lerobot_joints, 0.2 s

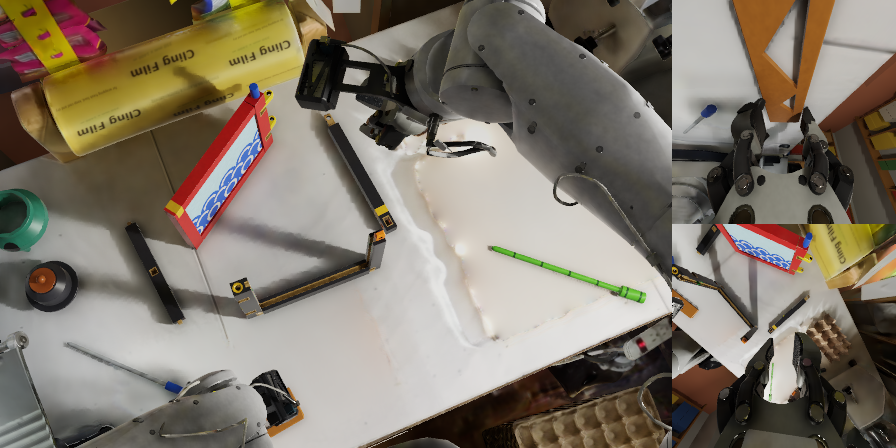R joints 70 -72 -67 -75 50 -35 53, 534 -183 281, 33 29 -90, 80 -59 10, 26. L joints 128 77 -128 -123 -21 -4 -52, 273 164 14, -1 26 -97, -99 -12 -2, 45. Camera 200 2 1063, 28 -12 -95, -39 -92 0
{"right_j1.pos": 69.7, "right_j2.pos": -71.7, "right_j3.pos": -66.7, "right_j4.pos": -75.3, "right_j5.pos": 50.3, "right_j6.pos": -34.5, "right_j7.pos": 52.7, "right_grip.pos": 22, "left_j1.pos": 128.2, "left_j2.pos": 77.2, "left_j3.pos": -127.6, "left_j4.pos": -123.0, "left_j5.pos": -21.1, "left_j6.pos": -3.6, "left_j7.pos": -52.3, "left_grip.pos": 37}

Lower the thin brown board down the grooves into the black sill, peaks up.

{"right_j1.pos": 68.3, "right_j2.pos": -70.5, "right_j3.pos": -66.6, "right_j4.pos": -73.2, "right_j5.pos": 53.3, "right_j6.pos": -34.1, "right_j7.pos": 54.1, "right_grip.pos": 21, "left_j1.pos": 128.2, "left_j2.pos": 77.2, "left_j3.pos": -127.6, "left_j4.pos": -123.0, "left_j5.pos": -21.1, "left_j6.pos": -3.6, "left_j7.pos": -52.3, "left_grip.pos": 28}
